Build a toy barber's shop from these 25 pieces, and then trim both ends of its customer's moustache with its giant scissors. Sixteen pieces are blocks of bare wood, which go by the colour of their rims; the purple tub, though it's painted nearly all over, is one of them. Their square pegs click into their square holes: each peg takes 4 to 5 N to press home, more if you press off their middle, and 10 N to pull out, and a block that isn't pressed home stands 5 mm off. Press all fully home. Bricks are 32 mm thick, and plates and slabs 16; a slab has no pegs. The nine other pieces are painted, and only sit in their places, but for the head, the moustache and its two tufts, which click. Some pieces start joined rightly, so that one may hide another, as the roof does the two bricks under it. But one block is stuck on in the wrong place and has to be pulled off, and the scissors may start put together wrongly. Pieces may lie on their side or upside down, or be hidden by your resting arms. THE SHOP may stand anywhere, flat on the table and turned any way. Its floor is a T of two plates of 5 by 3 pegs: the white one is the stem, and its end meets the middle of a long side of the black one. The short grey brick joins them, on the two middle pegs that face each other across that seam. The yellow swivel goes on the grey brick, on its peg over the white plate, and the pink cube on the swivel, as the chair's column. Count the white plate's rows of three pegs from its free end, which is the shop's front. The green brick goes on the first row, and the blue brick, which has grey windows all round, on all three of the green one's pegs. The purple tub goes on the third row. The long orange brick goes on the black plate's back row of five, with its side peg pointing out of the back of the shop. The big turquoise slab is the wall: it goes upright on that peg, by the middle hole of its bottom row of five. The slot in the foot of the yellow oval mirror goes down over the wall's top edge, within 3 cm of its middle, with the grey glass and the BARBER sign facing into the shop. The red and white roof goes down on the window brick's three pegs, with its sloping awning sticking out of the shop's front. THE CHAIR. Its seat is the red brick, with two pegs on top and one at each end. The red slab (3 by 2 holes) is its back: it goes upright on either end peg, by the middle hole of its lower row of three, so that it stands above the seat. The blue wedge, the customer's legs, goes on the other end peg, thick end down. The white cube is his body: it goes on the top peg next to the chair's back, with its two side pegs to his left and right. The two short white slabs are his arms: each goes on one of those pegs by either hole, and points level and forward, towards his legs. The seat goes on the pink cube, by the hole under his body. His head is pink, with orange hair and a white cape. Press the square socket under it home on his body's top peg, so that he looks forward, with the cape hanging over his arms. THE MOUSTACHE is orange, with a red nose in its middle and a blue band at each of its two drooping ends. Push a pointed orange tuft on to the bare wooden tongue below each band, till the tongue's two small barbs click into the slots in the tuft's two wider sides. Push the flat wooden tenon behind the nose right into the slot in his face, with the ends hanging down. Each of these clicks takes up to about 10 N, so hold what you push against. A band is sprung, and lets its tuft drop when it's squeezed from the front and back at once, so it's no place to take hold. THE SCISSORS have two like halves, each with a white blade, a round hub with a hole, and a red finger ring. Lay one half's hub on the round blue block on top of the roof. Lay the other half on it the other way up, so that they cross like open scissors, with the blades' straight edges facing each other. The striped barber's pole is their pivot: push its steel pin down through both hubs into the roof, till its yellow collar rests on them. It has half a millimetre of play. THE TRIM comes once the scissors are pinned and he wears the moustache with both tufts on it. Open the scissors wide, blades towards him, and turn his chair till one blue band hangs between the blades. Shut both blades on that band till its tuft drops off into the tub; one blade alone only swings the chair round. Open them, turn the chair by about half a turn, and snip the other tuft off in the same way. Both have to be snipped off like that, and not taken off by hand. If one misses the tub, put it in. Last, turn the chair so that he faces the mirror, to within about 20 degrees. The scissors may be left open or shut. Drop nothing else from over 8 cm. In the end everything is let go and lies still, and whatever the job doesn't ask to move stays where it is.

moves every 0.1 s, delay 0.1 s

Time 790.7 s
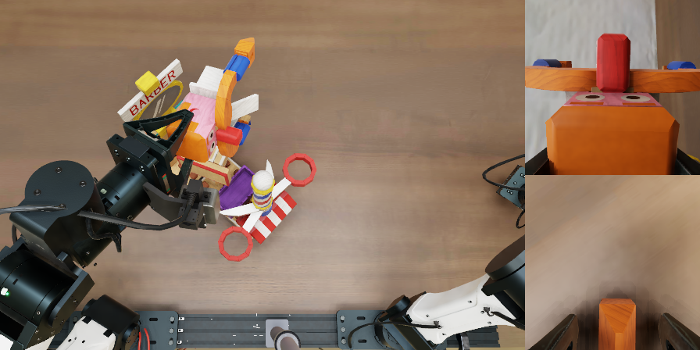C572 R638723314531586540580498440053 L480629308558525578500595470054

R502498503
R503498503
R503498503
R503498503
R503498503
R502498503
R503498503
R502499503
R502499502
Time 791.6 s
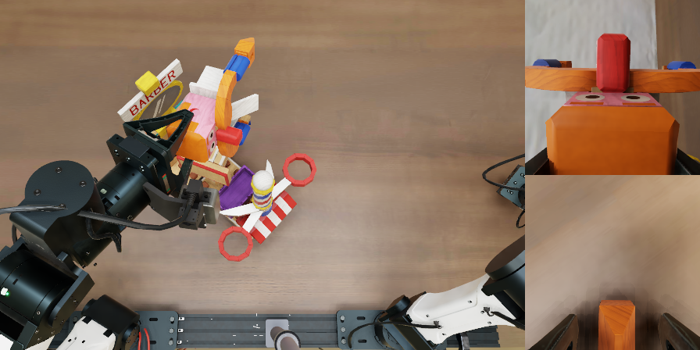C572 R638723314532586540580498440053 L480629308558525578500595470054

R501499502
R501499502
R501499502
R501499502
R501499502
R501499502
R501499502
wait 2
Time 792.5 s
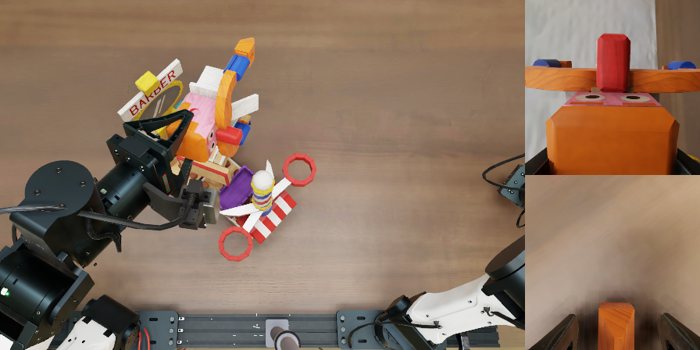C572 R639723314532586540580498440053 L480629308558525578500595470054

R500500501500501500460
R500500500500501500460
R500500500500501500471
R501500499500501500488
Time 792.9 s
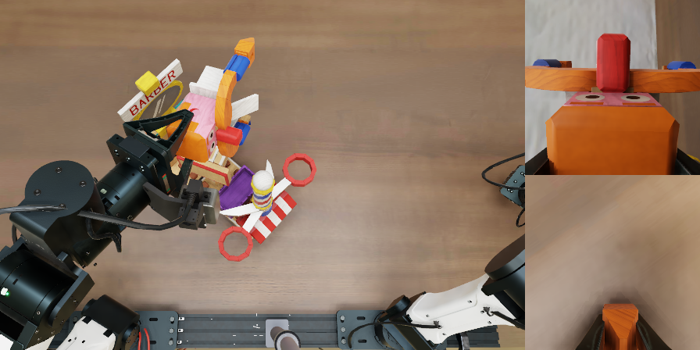C572 R638723315532586541580498440019 L480629308558525578500595470054

R501500499500501500488
R501500499500500500488
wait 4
R501485500 L500509497494502498490
R502470500 L501519495489503497490
R502461501 L502524494486505496490
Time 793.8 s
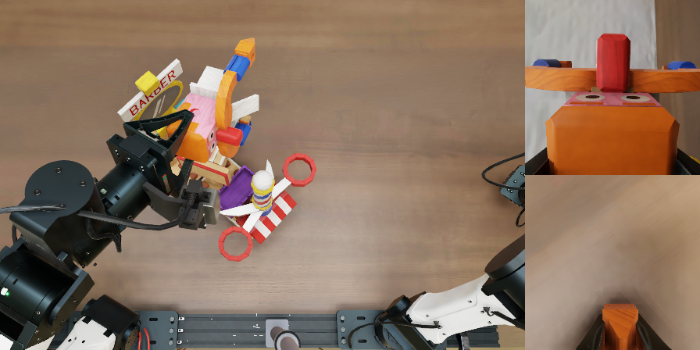C572 R638723315532586540580499440018 L481630308558525577501595468054

R495452508504499501490 L503516493488505493490
R486450514507498504490 L503504493492506489490
R476454518508497509490 L504493492495506486490
R469456520509497511490 L504492492495507485490
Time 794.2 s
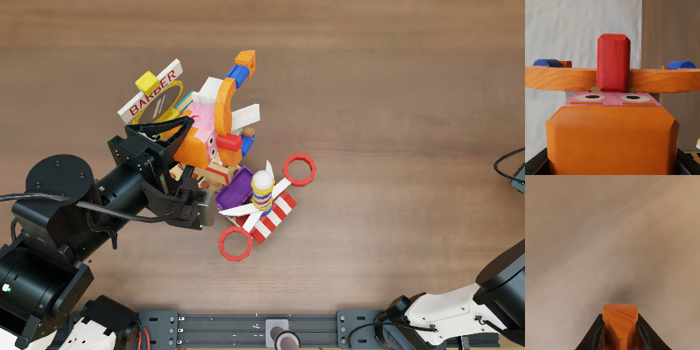C572 R638713316531585542580500440018 L480634307561529573505591460054

R466456520510497513490 L505491491494507484490
R463456518510497513490 L506494492492508484490
R473465513508498510490 L506496493494507488490
R472464512507497510490 L506497493493507489490
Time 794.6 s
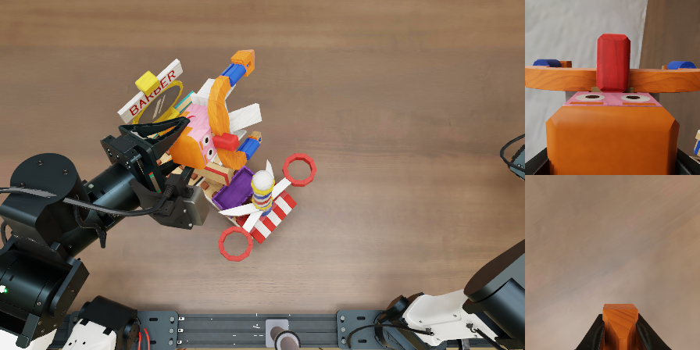C572 R629702324520584551582514444018 L480632306568525569517586452054

R469463511507497511490 L506498492493507488490
R464456513509496512490 L504499493491507487490
R471461510508497508490 L504500494493506490490
R471460508508497509490 L504498493493506489490
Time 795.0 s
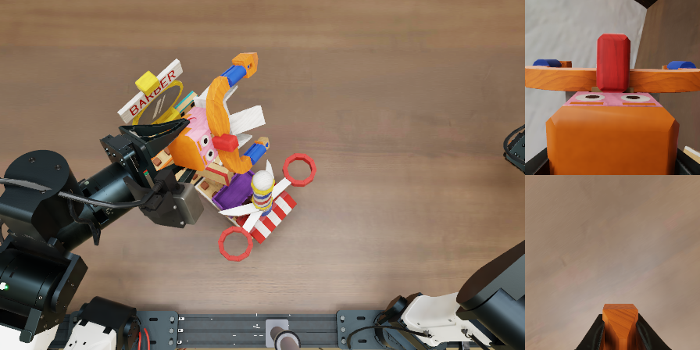C572 R621695327510582556582525448018 L481632305573523565524580445054

R468461507507497510490 L505498492493507488490
R463456508508496512490 L504500493491507487490
R470462505507497509490 L503499493494506490490
R469461503507497510490 L504498492494507489490
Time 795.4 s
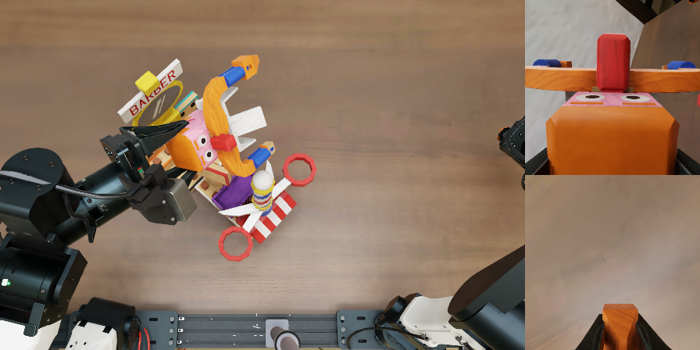C572 R613687330502580560581535452018 L481633305577520561530573438054

R466461501506497511490 L504498491493507488490
R460456502506496513490 L503499492491507487490
R468461501506496510490 L503498492493506490490
R467461498506497510490 L504497492493507490490
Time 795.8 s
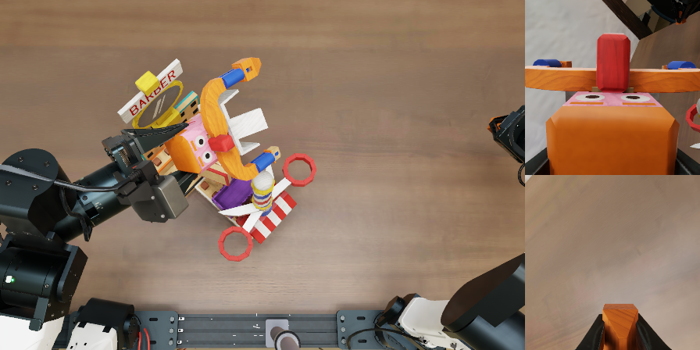C572 R605679332493577564578544456018 L481633304581516556535564432054

R464462495505496511490 L504498492493507489490
R458457494505495513490 L503500492491507488490
R467462496505496510490 L502500493493506491490
R467462493505496510490 L502498493493506490490
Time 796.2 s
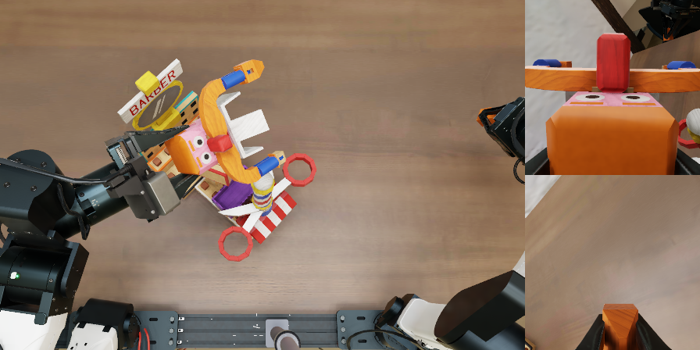C572 R597671332483573566575553460018 L482633303585512552538555426054

R464463491504496512490 L502498492493506489490
R458458490504495513490 L502500492491506488490
R466463491504496510490 L501500493493505491490
R465463490504496511490 L501498494493506490490
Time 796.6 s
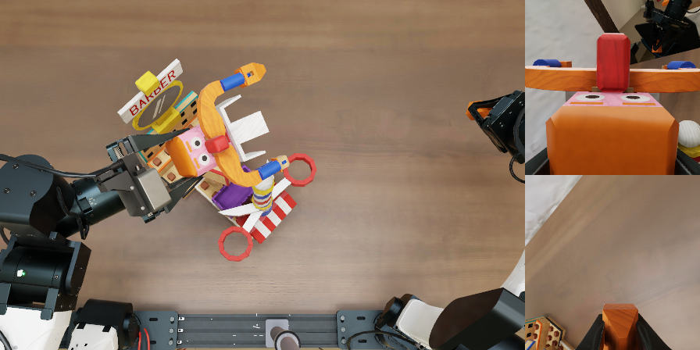C572 R588664331474570567571561464018 L482633302587507548540545420054

R463464489503496512490 L501498494492506489490
R457460489503495514490 L501500494490506488490
R466465490504496510490 L501499494493505491490
R465464489503495511490 L500498494493505491490
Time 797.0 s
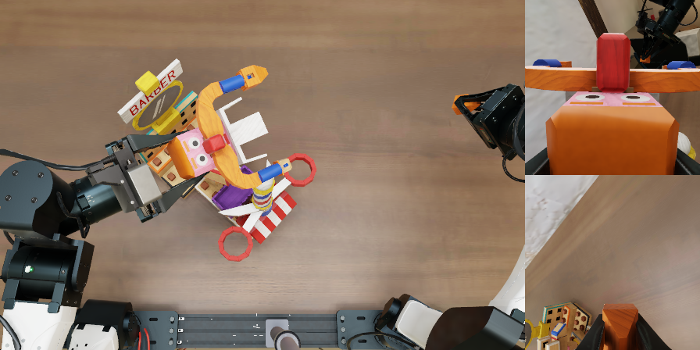C572 R580658330466566567566567467018 L482634301590502544541535416054

R463464488502495512490 L500498494493505490490
R457460488502494514490 L500500494491505489490
R454459485502493515490 L500502496489505488490
R454458482501493516490 L500501498488504488490
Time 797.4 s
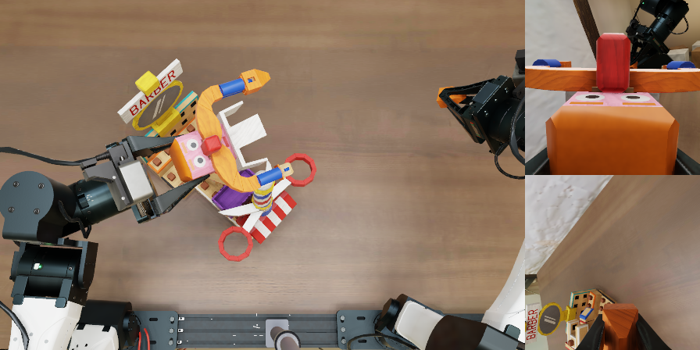C572 R571650330457562566561574471018 L483634300592496540540524412054

R455458480501493516490 L499502500488504487490
R455459477500493516490 L500500501488503487490
R456459475499492516490 L500498501488503486490
R457459473498492516490 L500494500490502485490
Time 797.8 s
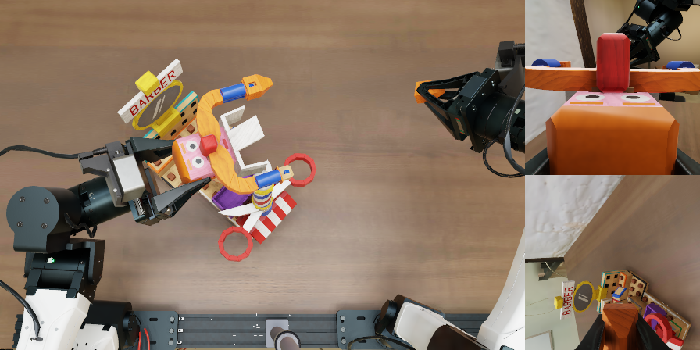C572 R559641327445555563553581474018 L483636299593490536537509407054

R458460472497492516490 L500493499490502485490
R457462469496491516490 L499493499490502484490
R461465470497492514490 L499492499490502485490
R463465467496491514490 L498493499490502484490
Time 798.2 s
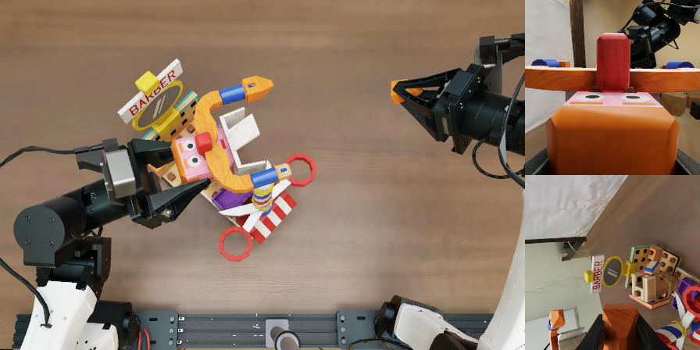C572 R546631322432548556542587476018 L483635299592481533532492406054

R464464465496491514490 L498492499490502484490
R467466466496491513490 L498493499491502485490
R467466463495490514490 L497493500491501485490
R468466461494490514490 L497492500491501485490
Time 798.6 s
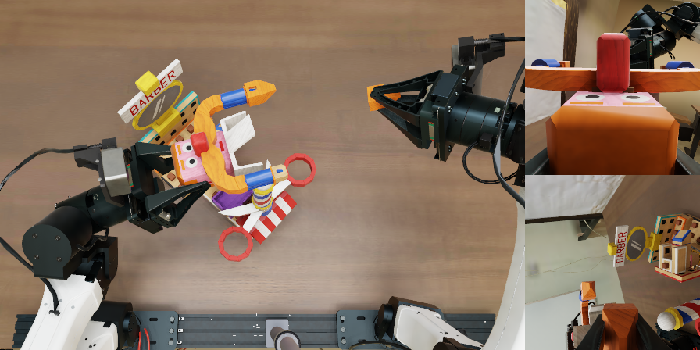C572 R537624316424543549535590475018 L484635297591474531527481405054

R471468462494491513490 L497494502491500486490
R472469460494490512490 L497495503491500486490
R475470460494491511490 L497496505491499487490
R478473463495491510490 L498497506492499489490
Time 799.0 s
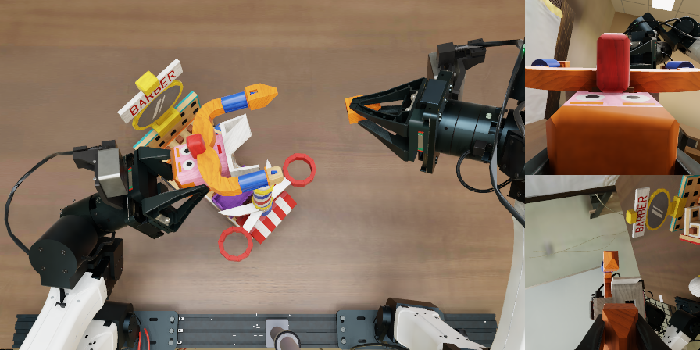C572 R527617308415536538527592472018 L484633295589465529519471406054

R479480467496493507490 L501496508494498491490
R481486471496494505490 L504496509495497493490
R483489475498495503490 L505498511495496495490
R487492481499497502490 L504499512496495496490
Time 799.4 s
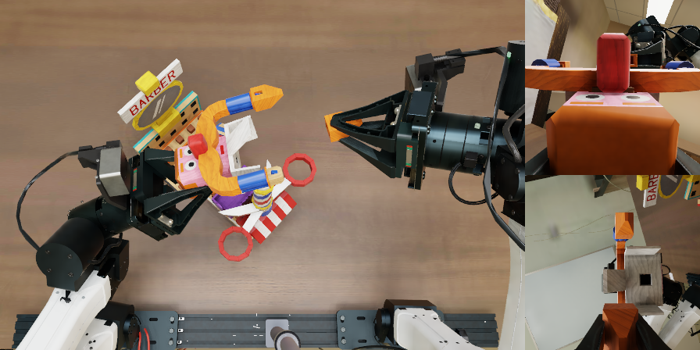C572 R521612301410533529524592469018 L485632294588461527514467407054

R490496488 L501500514496494498490
R492499492500499500490 L500500513497494498490
R493499494501500499490 L499500513497494499490
R493499494502500498490 L498499511498495499490
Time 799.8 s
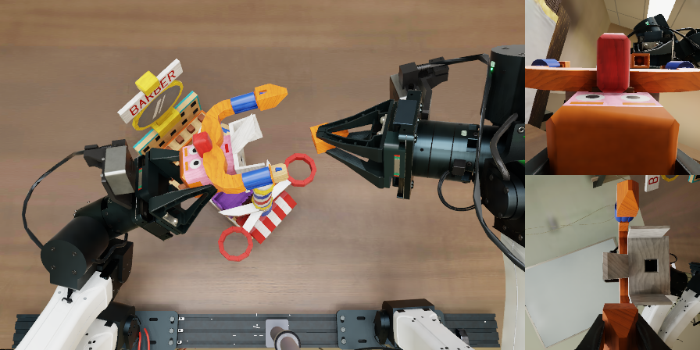C572 R517612298409533526524591467018 L487632295587460528514465407054

R493500494502500498490 L498499511498495499490
R496499494503500498490 L498498510499495499490
R499497494503501499490 L498498510499495499490
R501496495503501499490 L498498510499495499490
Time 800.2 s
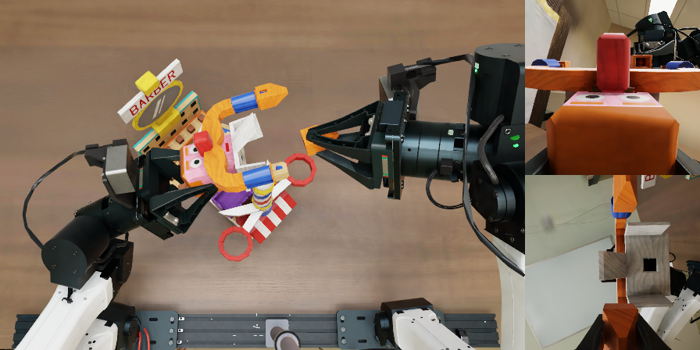C572 R515614298410535524526590466018 L487633295587460529514464408054

R501496494503501500490 L498498510499495499490
R500496493503500500490 L498498510499495499490
R500495493503500500490 L498498508499496499490
R500495493503500500490 L499497506499497499490
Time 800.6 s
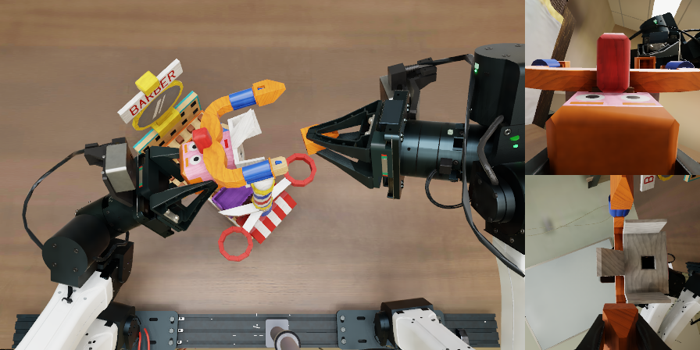C572 R515614298410535525526590466018 L486633297586460531516463408054

R500495493503500500490 L500497503
R500495493504500500490 L500497501
R500495493504500500490 L500497499
R501495493504500500490 L500497498
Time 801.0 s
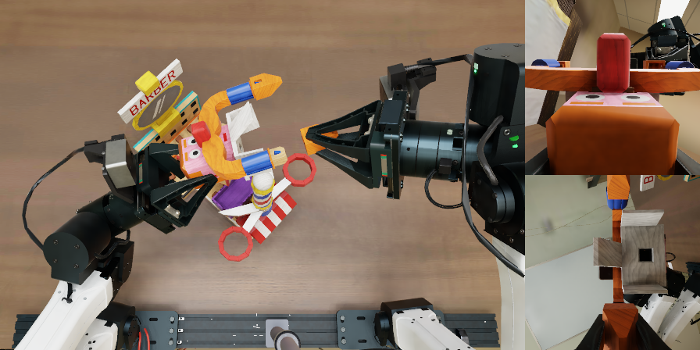C572 R515614298410535525526590465018 L486633298585460534518461409054

R501495493503500500490 L500496498
R501495493503500500490 L500496497
R501495493503500500490 L500496497
R501495493503500500490 L500496497
R500495493503500500490 L500496497
R500496493 L500496497
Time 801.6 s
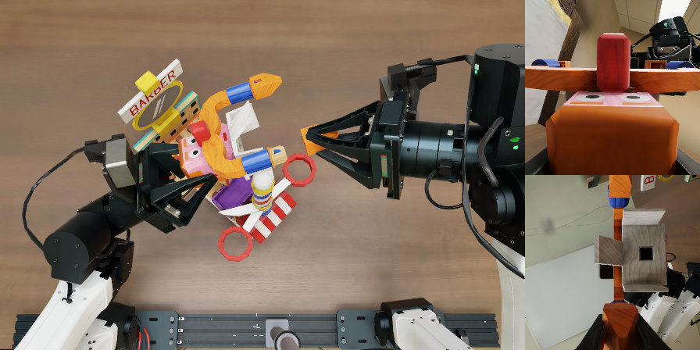C572 R515613298410535525526590466018 L486633298585461534518461410054

R500497495 L500496497
R500498498 L500496498
L500497498
L500497498
